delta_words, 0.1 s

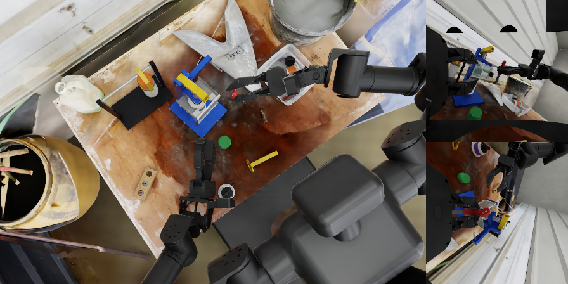R 56 998 276, -91 39 -15, -29 -33 90, 20. L -24 1043 130, 6 -1 100, 41 91 -1, 49. Camera 1210, 0 99 12, 100 0 0

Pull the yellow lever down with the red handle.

R left 5 down 14 away 16 tipnear 8 cw 5 tipleft 2 close 12 L right 0 tipaway 0 open 1
